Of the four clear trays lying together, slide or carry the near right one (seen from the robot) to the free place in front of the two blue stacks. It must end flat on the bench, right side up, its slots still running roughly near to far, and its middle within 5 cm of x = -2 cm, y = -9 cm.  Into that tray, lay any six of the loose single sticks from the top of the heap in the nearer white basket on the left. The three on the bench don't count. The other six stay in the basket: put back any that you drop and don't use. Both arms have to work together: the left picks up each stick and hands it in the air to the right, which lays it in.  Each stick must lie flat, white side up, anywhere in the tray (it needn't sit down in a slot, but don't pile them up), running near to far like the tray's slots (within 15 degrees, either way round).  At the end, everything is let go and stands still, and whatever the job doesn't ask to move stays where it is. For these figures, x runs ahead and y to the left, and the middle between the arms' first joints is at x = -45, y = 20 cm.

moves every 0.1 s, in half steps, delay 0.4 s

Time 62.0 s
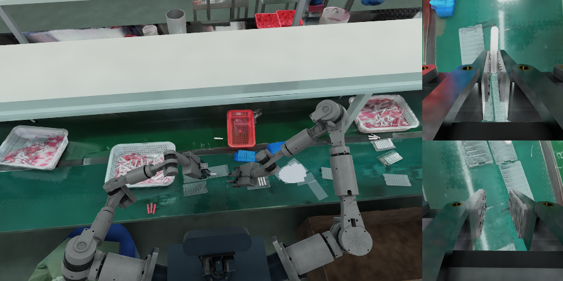C556 R521787389456585530517475595025e599658380 L498785394542589519502519402007e400744360

hold
hold
hold
hold
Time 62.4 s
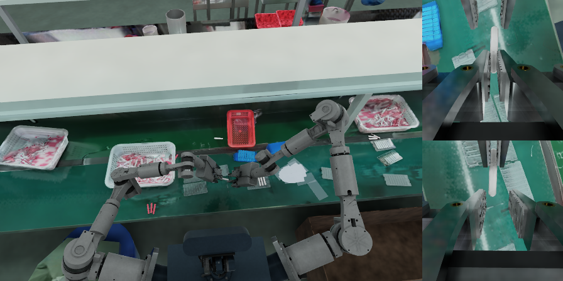C556 R521787389456585530517475595025e598658380 L510786390540590516483525405007e409733365

R496502500500500500496
R494502497
R492500497
R492500499
R494500499
R494500499
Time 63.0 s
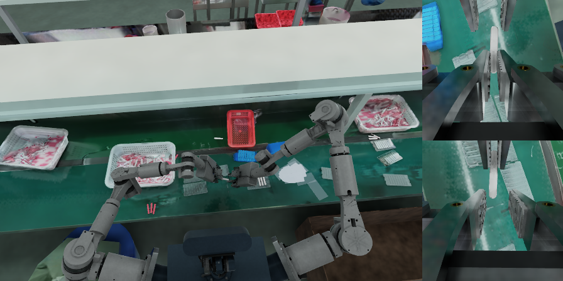C556 R521787389456585530517475595023e598658380 L510786390540590516482525405007e409733365

R494500499
R496500500
R496500500
R494500499
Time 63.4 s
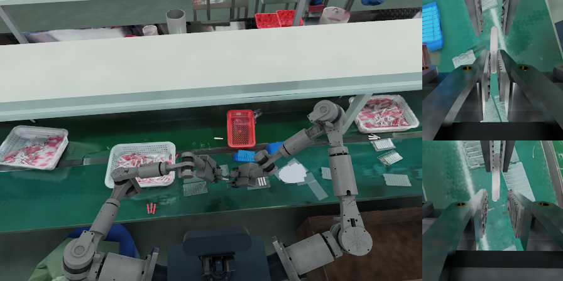C556 R520788389456585530517475595021e597658380 L510786390540590516482525405007e409733365

R494500499
R496500500
R496500500
R496500500
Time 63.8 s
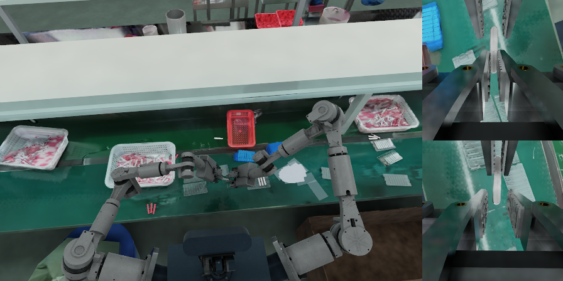C556 R519788389456585530517475595021e596658380 L510786390540590516482525405007e409733365

R496500500500500500495
R496500500500500500495e488492495
R496500500500500502493e488492495
R498498500500500500494
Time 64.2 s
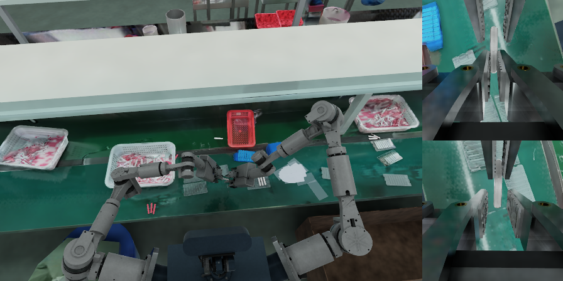C556 R518788389456585530517475595021e594658380 L510786390540590516482525405007e409733365

R502500500500500500495
R498498500500500500495
R500500500500500500495
R500500500500500500495
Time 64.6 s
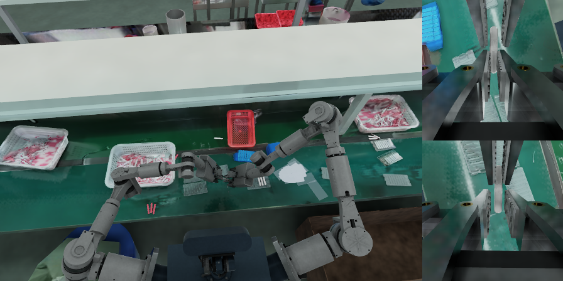C556 R517788389456585530518476595013e593657379 L510786390540590516482525405007e409733365

R500500500500500500495
R500500502500500500495
R500500500500500500495
R500500500500500500507
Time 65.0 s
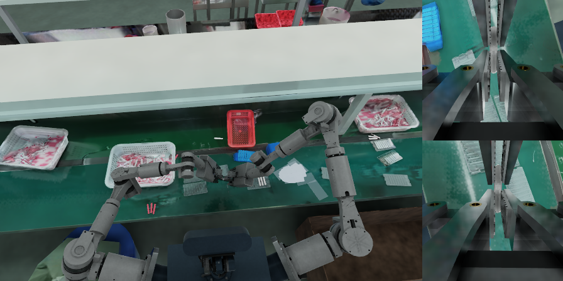C556 R517788389456585530518475595006e592657379 L510786390540590516482525405007e409733365

L500500498500500500516
L500500498500500500516
R508490499 L492492501500500500512
R518482498 L484484503
R520480498 L480480504
R518482498 L482482504
R510490499 L490488503
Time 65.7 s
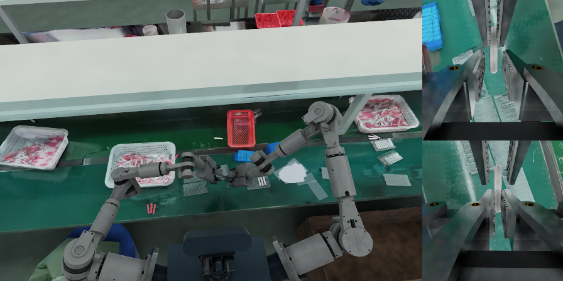C556 R517787389456585530517476595007e593656378 L510786390540590516482525405021e408733365

R504498500 L498496500
hold
hold
R502504504498506500500e502506504
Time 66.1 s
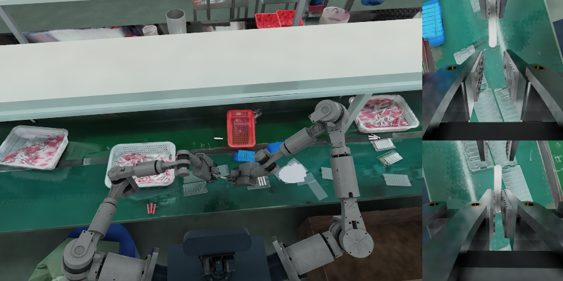C556 R520784388456585530517475595007e596653377 L506783390540590516483524405021e406732366

R511518513494520503500e509524513
R522536524488540505500e520546526
R536552529481556506500e527566532
R554566531477568506500e537578533
R568574528476576504500e544588530
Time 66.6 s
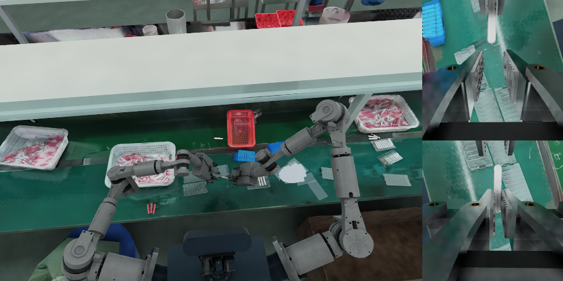C556 R521784389457585531521477595007e597654378 L506783390540590516483525405021e405732366

R582580523476580504500e546592524
R595582514478580502500e551592518
R594574502480574498500e545584510
R589566496484566497500e542574506
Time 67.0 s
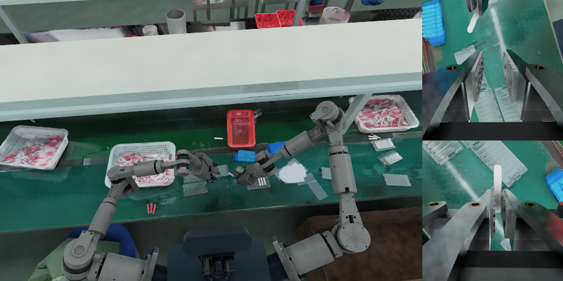C556 R533798396471588536568492573007e604671384 L506783390540590516483525405021e405732366

R569550492488548497500e532556501
R541528491492528497500e520530500
R516512497498512500500e508512499
hold
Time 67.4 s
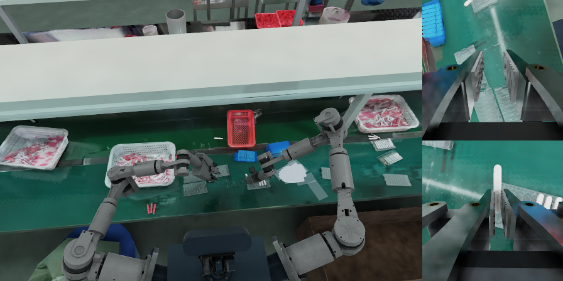C556 R550812398489593535595499531007e612686387 L506783390540590516483525405021e405732366

hold
hold
hold
L497498506500496500500e500504498
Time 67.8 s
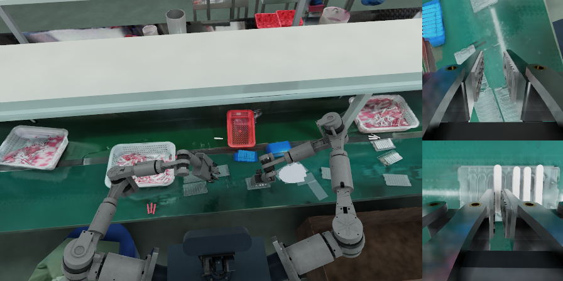C556 R558817397497595532599499512007e616693388 L506783390540590516483525405021e405732366

L488494523500484496500e497516494
L476488546499468492500e489532487
L456486566497454490500e488544481
L435488579497440486500e484556473
L406496590495426484500e479566464
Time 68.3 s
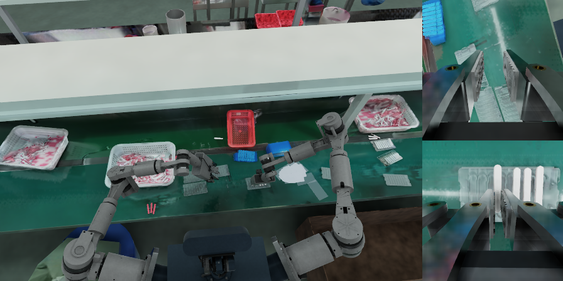C556 R558817397497595532599499512007e616693388 L505782392540590518486525404021e405733365

L380506588491418483500e480568458
L352516584490410481500e480570452
L330530568487406483500e480570448
L315542544487406485500e483566446
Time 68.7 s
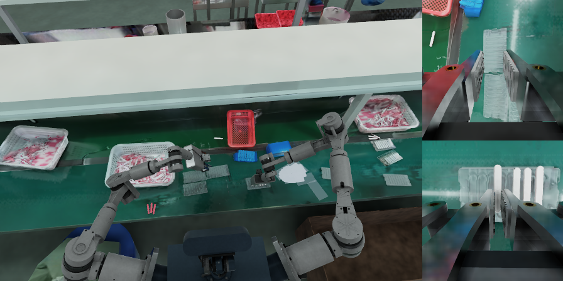C556 R558817397497595532599499512007e616693388 L493779408537587532527523406021e402742361

L314552518487410487500e483562444
L324556497487418489500e484552448
L353552483489432491500e488540457
L386542476490446495500e491530465
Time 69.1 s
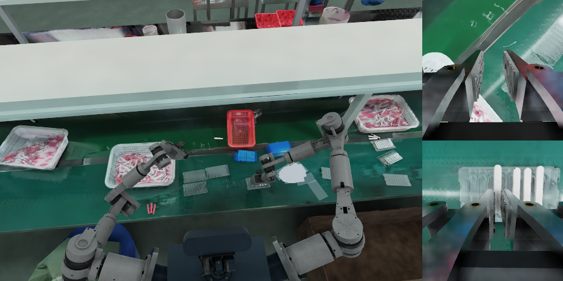C556 R558817397497595532599499512007e616693388 L454784426517587547588508453021e398758350

L437524483494470497500e496516482
L478510494498490498500e499506492
L496502498
hold
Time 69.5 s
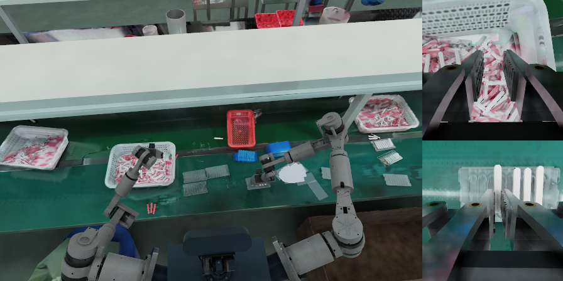C556 R558817397497595532599499512007e616693388 L424794424500590545600500500021e395766341

hold
hold
hold
R500502498 L500512504
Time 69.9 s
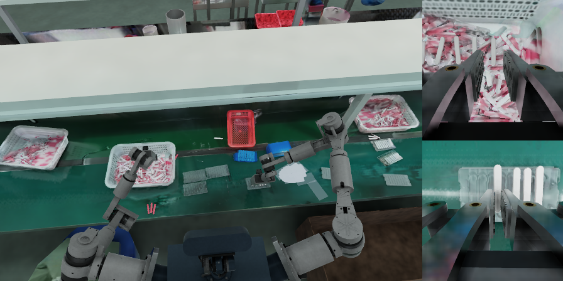C556 R558817397497595532599499512007e616693388 L418796422497590543600500509021e394769338

R502504498498500500500 L501524506
R502506498 L500526502
L500524502
L500526504e484502495
L500526504e482500494
R500500500500500500514 L496526504
R500500498500500500513 L498526504
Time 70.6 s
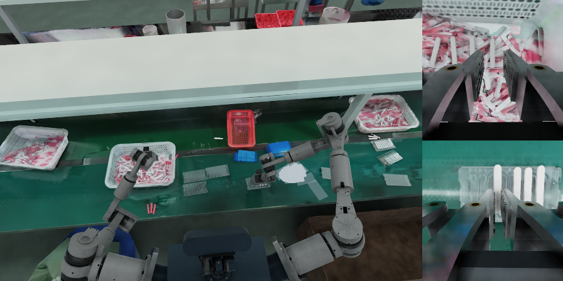C556 R558818397497595532599499512007e616693388 L418800424497590543600499509021e394769337

R500500500500500500510 L498524504
R498488500500496500510 L500526504
R494476497500494498508e490470499 L500528504
R494476499500496498506e488470499 L498524502
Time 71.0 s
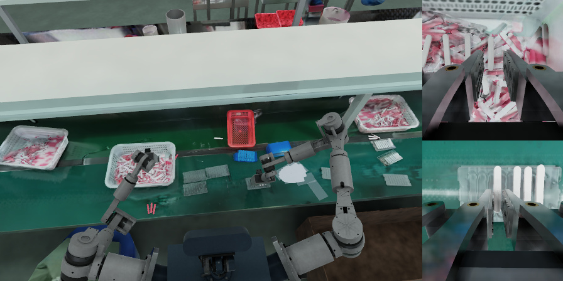C556 R558818397497595532599500512013e616693388 L419805425497590543600499509021e392770336

R486478501504488498500 L500524502e486500497
R478484496504480498500 L500526502e486498497
R476486494502480496500 L496524504
R480486496504482496500 L498518502
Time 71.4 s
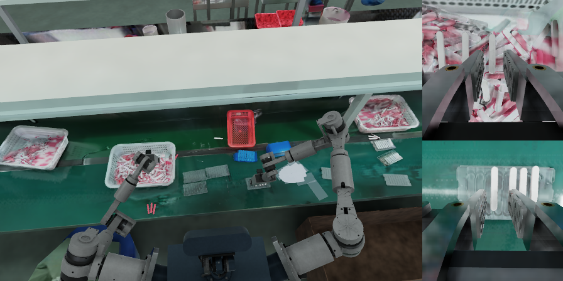C556 R559815397497595532599498514024e615690388 L418810426497590543600499509021e392771334

R478484496504480498500 L500512500
R478484494504480498500 L500506498500502502495
R478486496504480498500 L500502498500502500495
R478486496504480496500e476476498 L500502500500500500493
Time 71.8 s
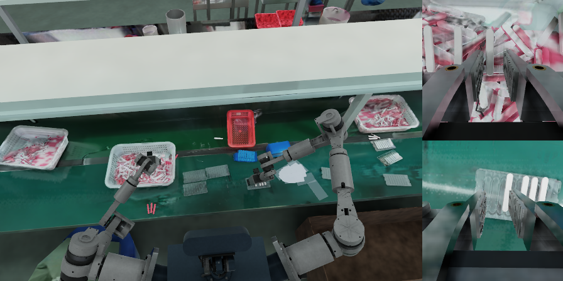C556 R554812396494594533596496527024e612687388 L419815427497590543600499509021e390772333

R478484496504480496500e474472498 L498502498498500500494
R478484496504480498500 L500502498498500500494e490494505
R478484496504480498500 L500500500500500500495
R478486494504480498500 L500500500500500500495
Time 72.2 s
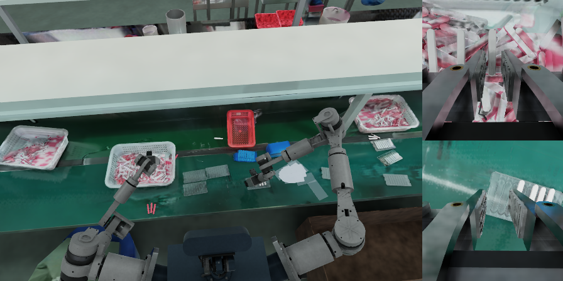C556 R550809395491593535591493541024e609684388 L418815428497590544600500508016e390772333

R476484496504480498500 L500502498500500500495
R478486496504480498500 L500490498500500500495
R478484496506480501500 L500480498500500500495
R478486494504480498500e480474494 L502474500500500500495
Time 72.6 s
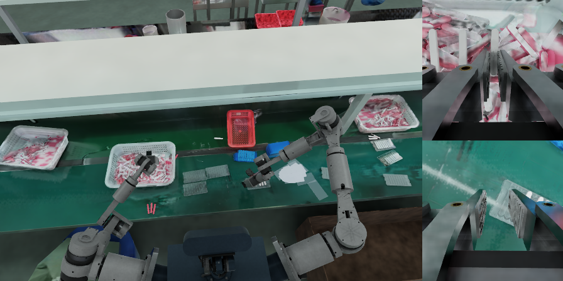C556 R545806394488592536584490554024e605680387 L417815428496590544600500509007e389771333

R478486494504480498500e476472494 L502474500500500500507
R480484496506480501500 L504474498500510500500
R478482496506478501500 L506476497500518500500
R480484496504482498500 L506478497500516500500
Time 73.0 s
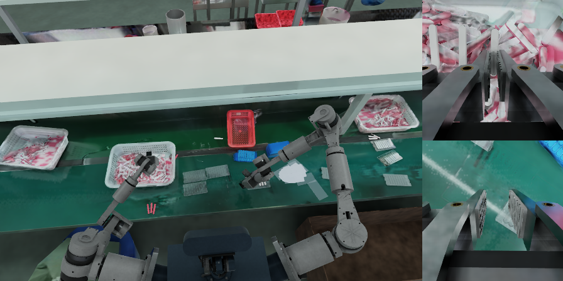C556 R540802393482591537573487567024e603677386 L418813426496591542600500508007e388771334

R480484496504482500500 L508478495500516500500
R478482496506478501500 L508476495500520500500
R482484496506480501500e487474491 L506480495500518500500
R480484496506478501500e489472491 L506478495502518500500
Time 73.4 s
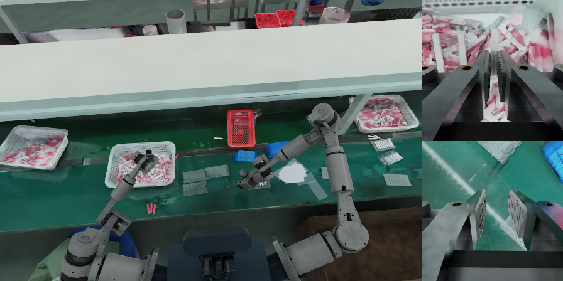C556 R535799392477590537563485576024e600672385 L419809425500591542600500500007e387769335

R478482496506476501500 L506476495500520500500
R480482496504480500500 L506478495500516500500
R482482496506480503500 L506478497500516500500
R480482496506478503500 L508478495500520500500
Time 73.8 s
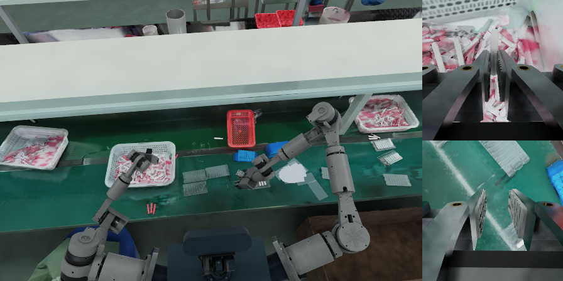C556 R530795391470588536549481585024e599668384 L422804424507590542599500484007e384767337

R482482496504478500500e497474490 L506476495502518500500
R480480498506478503500 L506478495500518500500
R480480498506476503500 L508478495500520500500
R482484496504480502500 L506476497500516500500
